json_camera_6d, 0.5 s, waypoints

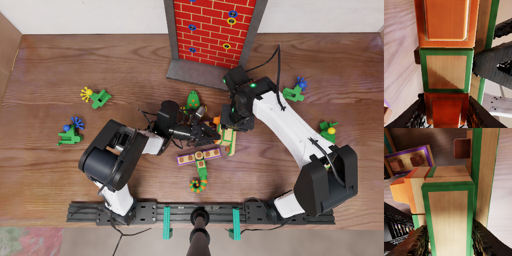R 123 -4 792, -17 35 92, 97 20 10, 34. L 80 35 804, 98 20 9, 16 -35 -92, 30. Camera 873, -1 -34 -94
{"right": {"position": [0.123, -0.004, 0.792], "rotation": [0.146, -0.915, 0.377, 0.975, 0.198, 0.102], "gripper": 0.034}, "left": {"position": [0.080, 0.035, 0.804], "rotation": [0.151, -0.916, 0.371, 0.161, -0.347, -0.924], "gripper": 0.030}}

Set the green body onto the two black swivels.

{"right": {"position": [0.129, -0.020, 0.750], "rotation": [0.146, -0.914, 0.378, 0.975, 0.198, 0.101], "gripper": 0.043}, "left": {"position": [0.080, 0.035, 0.803], "rotation": [0.149, -0.917, 0.370, 0.160, -0.346, -0.924], "gripper": 0.020}}
